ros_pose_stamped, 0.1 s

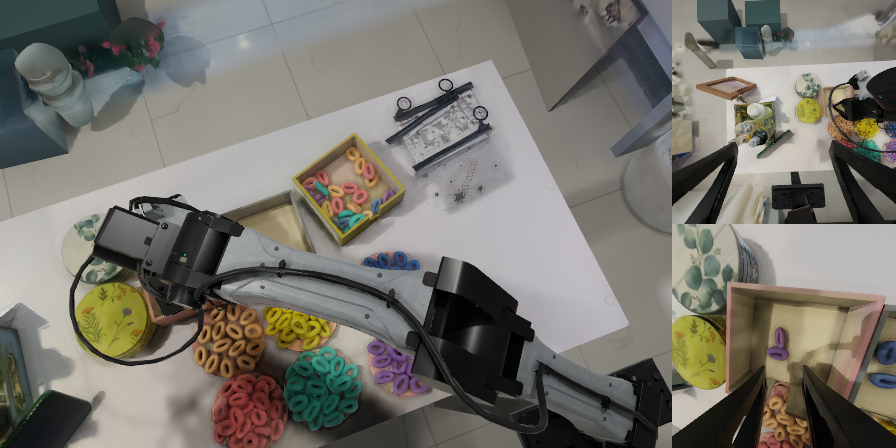R 350 135 50, 20 26 -95, 18 -96 -22, 38. L 279 350 319, 48 -1 -88, -3 -100 -1, 98. Camera 150 -4 759, 28 -10 -96, -35 -94 0
right_pose: {position: {x: 0.3502, y: 0.1352, z: 0.0505}, orientation: {x: -0.983, y: -0.079, z: -0.113, w: 0.121}}
right_gripper: {position: 0.0381}
left_pose: {position: {x: 0.2794, y: 0.3503, z: 0.3195}, orientation: {x: 0.968, y: -0.014, z: 0.249, w: 0.000}}
left_gripper: {position: 0.0981}

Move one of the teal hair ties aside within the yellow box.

right_pose: {position: {x: 0.3640, y: 0.0838, z: 0.1054}, orientation: {x: -0.978, y: -0.107, z: -0.139, w: 0.113}}
right_gripper: {position: 0.0327}
left_pose: {position: {x: 0.2795, y: 0.3502, z: 0.3197}, orientation: {x: 0.968, y: -0.014, z: 0.249, w: 0.000}}
left_gripper: {position: 0.0982}
